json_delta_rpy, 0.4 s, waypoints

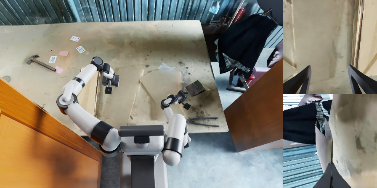R 429 -367 97, 48 -82 -30, -15 27 -95, 0. L 415 194 283, 1 12 -99, 8 99 12, 57. Camera -184 -4 1292, 46 0 -89, -3 -100 -2

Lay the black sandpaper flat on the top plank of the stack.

{"right": {"position": {"x": -0.7, "y": 75.0, "z": 10.6}, "rotation": {"roll": -0.2, "pitch": 0.3, "yaw": 28.6}}, "left": {"position": {"x": 0.0, "y": 0.2, "z": -0.2}, "rotation": {"roll": 0.0, "pitch": 0.0, "yaw": 0.1}, "grip": 0.62}}
